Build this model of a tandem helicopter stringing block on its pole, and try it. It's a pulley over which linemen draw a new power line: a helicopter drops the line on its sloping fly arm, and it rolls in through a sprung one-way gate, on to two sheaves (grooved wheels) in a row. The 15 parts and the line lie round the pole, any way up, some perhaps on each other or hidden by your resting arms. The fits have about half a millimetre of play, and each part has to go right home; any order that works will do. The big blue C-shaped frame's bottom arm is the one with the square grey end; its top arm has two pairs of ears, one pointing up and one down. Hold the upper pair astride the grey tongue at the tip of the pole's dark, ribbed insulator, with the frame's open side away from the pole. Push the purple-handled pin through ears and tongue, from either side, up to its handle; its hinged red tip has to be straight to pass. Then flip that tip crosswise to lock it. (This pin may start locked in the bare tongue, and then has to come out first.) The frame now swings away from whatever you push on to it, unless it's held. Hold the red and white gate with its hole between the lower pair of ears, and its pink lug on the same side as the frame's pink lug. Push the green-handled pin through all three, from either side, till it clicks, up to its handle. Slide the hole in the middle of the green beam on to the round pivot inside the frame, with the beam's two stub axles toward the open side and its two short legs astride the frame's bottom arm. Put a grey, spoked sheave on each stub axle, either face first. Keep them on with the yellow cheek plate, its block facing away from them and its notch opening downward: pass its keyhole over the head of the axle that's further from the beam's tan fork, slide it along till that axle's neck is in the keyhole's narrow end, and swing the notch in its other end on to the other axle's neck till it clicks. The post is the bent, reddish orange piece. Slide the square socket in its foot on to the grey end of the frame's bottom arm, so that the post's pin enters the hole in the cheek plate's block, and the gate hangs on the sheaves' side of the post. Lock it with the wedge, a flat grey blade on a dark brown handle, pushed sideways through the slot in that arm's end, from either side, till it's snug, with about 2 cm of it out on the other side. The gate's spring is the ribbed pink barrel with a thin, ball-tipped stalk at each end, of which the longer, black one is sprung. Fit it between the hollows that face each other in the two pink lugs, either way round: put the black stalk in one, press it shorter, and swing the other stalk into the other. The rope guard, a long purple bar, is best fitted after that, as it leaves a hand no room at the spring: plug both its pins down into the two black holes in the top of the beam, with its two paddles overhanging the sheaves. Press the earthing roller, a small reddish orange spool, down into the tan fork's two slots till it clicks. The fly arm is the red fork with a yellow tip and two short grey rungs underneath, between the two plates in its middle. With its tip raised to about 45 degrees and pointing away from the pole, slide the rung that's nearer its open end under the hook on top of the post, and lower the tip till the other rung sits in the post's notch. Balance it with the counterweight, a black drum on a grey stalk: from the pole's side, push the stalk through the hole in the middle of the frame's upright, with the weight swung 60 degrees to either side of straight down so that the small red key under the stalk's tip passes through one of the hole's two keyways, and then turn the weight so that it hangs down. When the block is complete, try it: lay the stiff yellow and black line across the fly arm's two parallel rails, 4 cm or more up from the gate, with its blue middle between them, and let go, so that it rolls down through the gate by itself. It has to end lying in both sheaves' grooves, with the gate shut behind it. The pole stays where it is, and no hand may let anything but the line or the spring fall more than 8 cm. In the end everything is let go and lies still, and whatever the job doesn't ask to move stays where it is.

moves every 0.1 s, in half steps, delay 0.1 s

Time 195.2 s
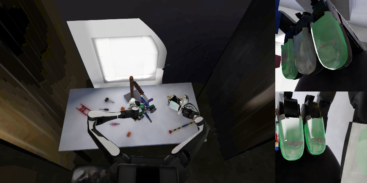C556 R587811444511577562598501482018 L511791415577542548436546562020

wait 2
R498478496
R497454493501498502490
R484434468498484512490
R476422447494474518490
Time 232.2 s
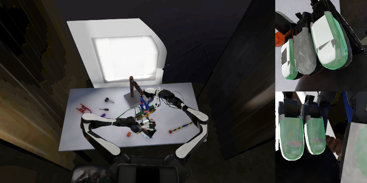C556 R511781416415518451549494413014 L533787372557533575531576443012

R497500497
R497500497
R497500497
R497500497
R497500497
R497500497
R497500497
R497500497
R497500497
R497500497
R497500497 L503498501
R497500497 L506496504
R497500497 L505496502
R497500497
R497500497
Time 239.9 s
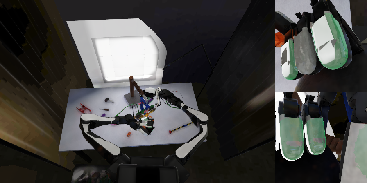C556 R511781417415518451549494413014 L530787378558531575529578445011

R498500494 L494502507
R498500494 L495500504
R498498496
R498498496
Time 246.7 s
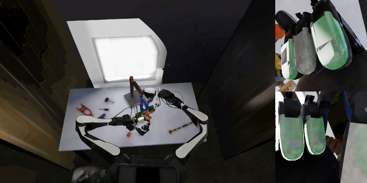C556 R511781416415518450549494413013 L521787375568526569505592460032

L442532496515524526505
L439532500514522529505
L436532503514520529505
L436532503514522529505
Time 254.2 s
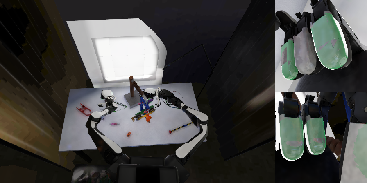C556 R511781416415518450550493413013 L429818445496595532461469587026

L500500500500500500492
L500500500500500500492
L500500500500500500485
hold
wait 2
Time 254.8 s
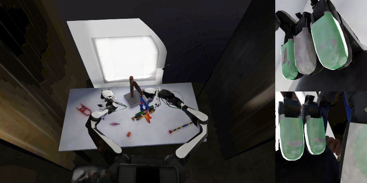C556 R511781416415518450550493413013 L429818445496595532461469587026

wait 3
L500484500
L498466501
L498456501
L497452503
L497470503
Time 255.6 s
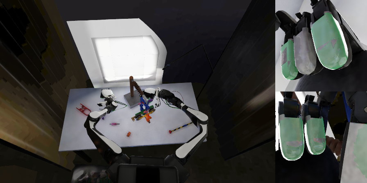C556 R511781416415518450550493413013 L429813444495595531461470587026

L497486503
L498494501
L500496500
L501496502
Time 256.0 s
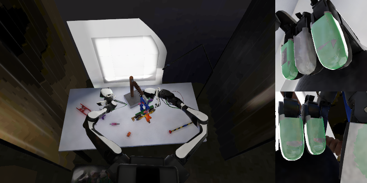C556 R511781416415518450550493413013 L429811444495595531461470587026

L499496503
L498496501
hold
hold
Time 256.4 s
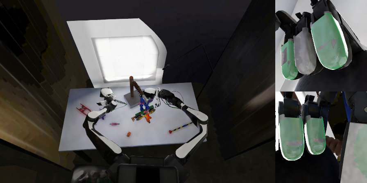C556 R511781416415518450550493413013 L429810444495595531461470587026

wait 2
L504482498499500498490
L506464498498502494490
L512470493489506483490
L517484484480508474490
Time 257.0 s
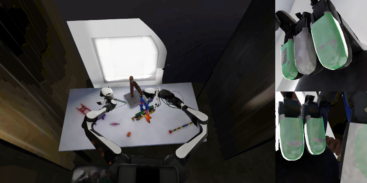C556 R511781416415518450550493413013 L430807444498596529461473588026

L524494479479512470490
L529496477480516469490
L530496474482518468490
L532496473484520468490
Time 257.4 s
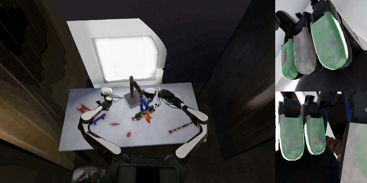C556 R511781416415518450550493413013 L435806439519597513466494594026

L534494473489522468490
L537492474490522467490
L537490474493524468490
L539486479498524468490
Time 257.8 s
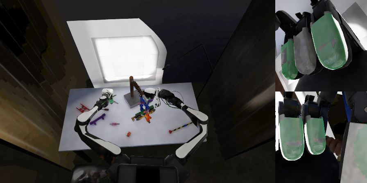C556 R511781416415518450550493413013 L443805434542591501481508598026

L541484483503526471490
L544484486505526470490
L551484492511524469490
L556482498515522468490
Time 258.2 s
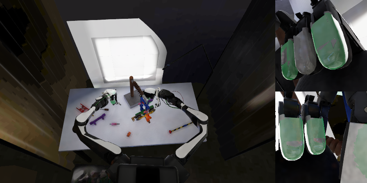C556 R511781416415518450550493413013 L453802431558581492502508600026

L562480502518518466490
L560482507522518471490
L568484508524516468490
L571488509526516469490
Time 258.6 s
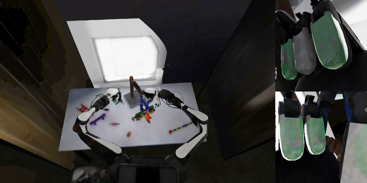C556 R511781416415518450550493413013 L463797432573568495514492599026

L573490508527512471490
L574492510527508471490
L577494507528504469490
L577496507528502469490
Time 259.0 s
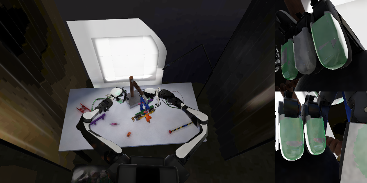C556 R511781416415518450550493413013 L476794435584554503516470594026

L574500501524500470490
L566500498520498476490
L554502495516496480490
L533502495507498486490
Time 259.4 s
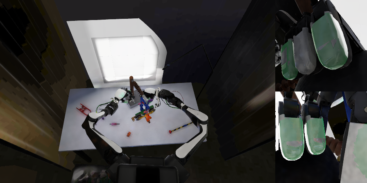C556 R511781416415518450550493413013 L488793436592538512508452588026

L526502495506498489490
L525502498509496490490
L523500499508496488490
L522502495504498490490
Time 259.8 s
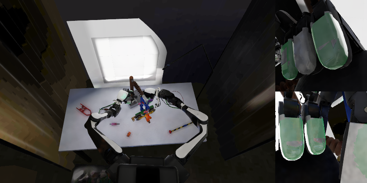C556 R511781416415518450550493413013 L493792436594530516503447585026

L522502495505498491490
L518500497506498493490
L518500497506498493490
L516502497505498491490
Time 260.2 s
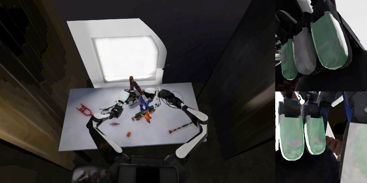C556 R511781416415518450550493413013 L496792435595525518499444583026

L510502498502498495490
L506504498
hold
hold
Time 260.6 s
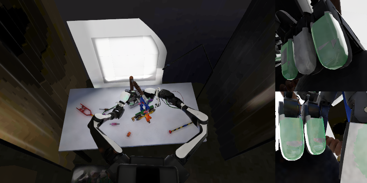C556 R511781416415518450550493413013 L498793435595523520497443582026

hold
L501502493497498499490
L503504488495498498490
L507502486
L504500490
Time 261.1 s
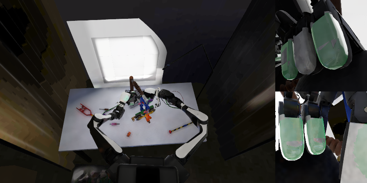C556 R511781416415518450550493413013 L498793434595523520495444583026

L502496495
L502494495
L503494497
L501494497
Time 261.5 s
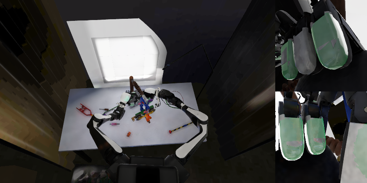C556 R511781416415518450550493413013 L499793433595523520496445583026

L497500497
L492502497
L497506497
L499508498
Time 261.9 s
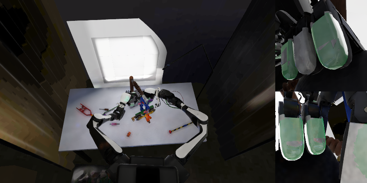C556 R511781416415518450550493413012 L499793432595523520496445583026

L504506500
L509504501
L507498501
L507496501
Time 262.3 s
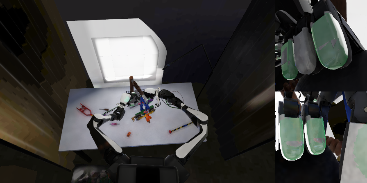C556 R511781416415518450550493413012 L499794432595523520495445583026

L504494498
L502490499
L501496497
L500502496
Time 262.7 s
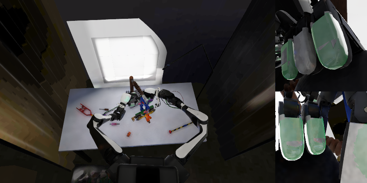C556 R511781416415518450550493413012 L500794432595523520495445584026

L500502494
L501498491
L501498493
L503498492
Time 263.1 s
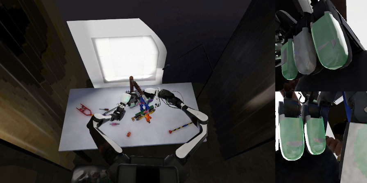C556 R511781416415518450550493413012 L499793432595523521495445583026

L502500495
L504500494
L505500496
L505500496
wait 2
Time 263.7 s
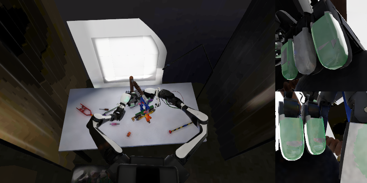C556 R511781416415518450550493413012 L499793432595523521495445583026

hold
hold
L505500496502504495490
L511502491504508490490
L509506490501498491490
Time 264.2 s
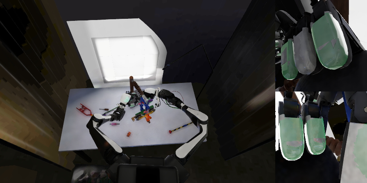C556 R511781416415518450550493413012 L500793430596520518496445583026

L500508489493486494490
L495502489497484499490
L498498486504486505490
L507494486509498507490
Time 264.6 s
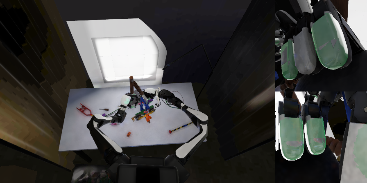C556 R511781416415518450550493413012 L500793429595518526488444582026

L516492487510510504490
L517494489508512503490
L519500488499514498490
L522504484493516494490
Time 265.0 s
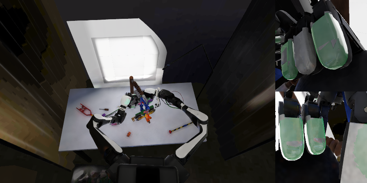C556 R511781415415518450550493414012 L500792428595520526491440580026

L522506484494514496490
L513506486491502495490
L498510494487488495490
L498506494496492500490
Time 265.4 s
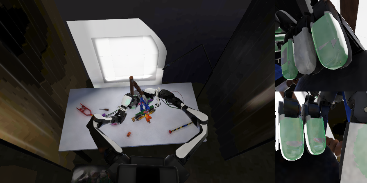C556 R511781415415518450550493414012 L502793426596517521492445583026

L503500497507498506490
L502500499507500506490
hold
L502504499
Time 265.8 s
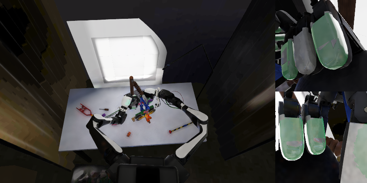C556 R511781415415518450550493414012 L502792426595518524491443582026

L503502501
hold
hold
L502504499
L502504499
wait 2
L500502500492502512490
L500500500485504526490
L495500498482504534490
L493498499479502533490
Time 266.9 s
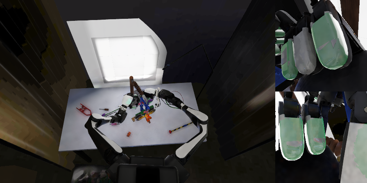C556 R511781415415518450550493414012 L503793426593530521498446584026

L493496499480500530490
L493494499480502530490
L494494496480502530490
L492494497481502532490
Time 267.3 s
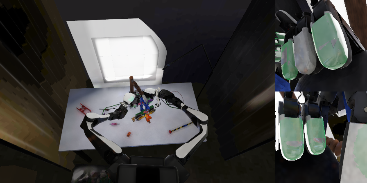C556 R511781415415518450550493414012 L502793426584553515510458590026

L495494498485500517490
L495494498493500503490
L496496500
L497498497
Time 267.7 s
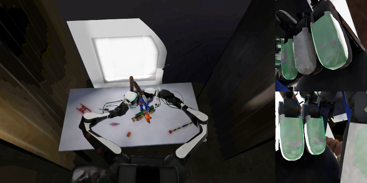C556 R511781415415518450550493414012 L502793426577563510516466593026

L497496497
L497496499
hold
hold
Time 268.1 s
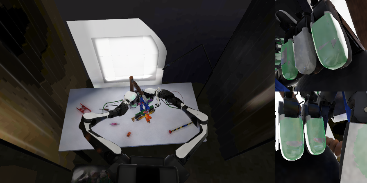C556 R511781415415518450550493414012 L502793425577563510515467593026

hold
hold
hold
L502500499500500500519
L501500497500500500519
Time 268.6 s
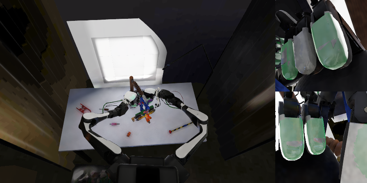C556 R511781415415518450550493414012 L502793425577563510515467593026

L502500499500500500513
L497502503501498502509
L498500505501498502506
L497500503503500501505
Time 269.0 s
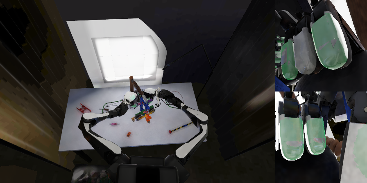C556 R511781415415518450550493414012 L502792425578562509515468593035

L497500503503500501505
L497500503500498500505
hold
hold
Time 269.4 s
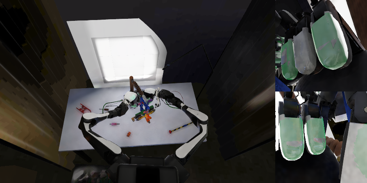C556 R511781415415518450550493414012 L502793425578562509515467593036

hold
hold
L476504506
L455510512
L451518512498498496500
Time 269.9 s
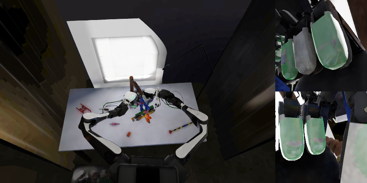C556 R511781415415518450550493414012 L502792425579561508516467593036

L452518514497494493500
L473514509492492482505
L492508506491490473505
L506508504490490472506
